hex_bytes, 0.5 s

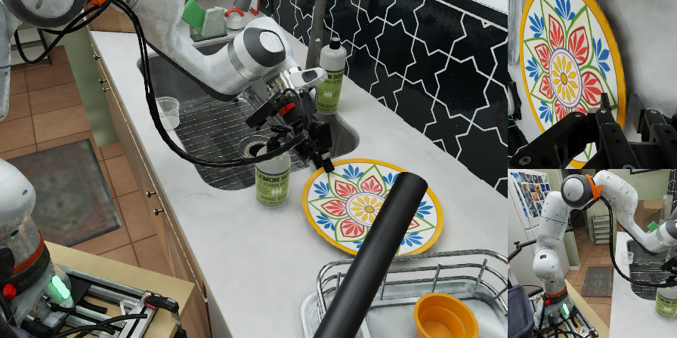R 154 596 672, 42 64 -64, -35 76 54, 24. Camera 884, 0 67 74, 100 0 0

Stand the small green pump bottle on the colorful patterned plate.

87F7DF4DB7E57F693C44D
